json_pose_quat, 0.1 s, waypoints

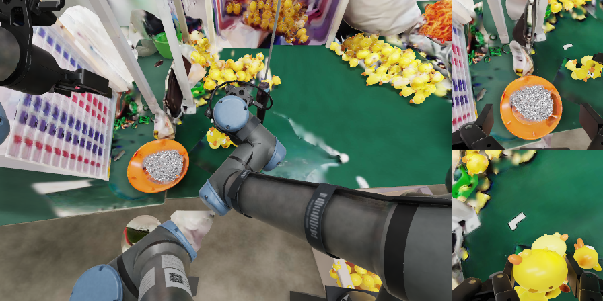R 529 110 137, 53 17 -83, -28 -89 -36, 52. L 371 356 431, 48 -2 -88, -1 -100 2, 88. Camera 67 10 760, 49 11 -86, 12 -99 -6
{"right": {"position": [0.529, 0.110, 0.137], "rotation": [0.140, -0.938, 0.188, -0.254], "gripper": 0.052}, "left": {"position": [0.371, 0.356, 0.431], "rotation": [0.009, 0.969, 0.000, 0.247], "gripper": 0.088}}

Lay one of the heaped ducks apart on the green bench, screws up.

{"right": {"position": [0.529, 0.110, 0.161], "rotation": [0.143, -0.938, 0.188, -0.253], "gripper": 0.013}}
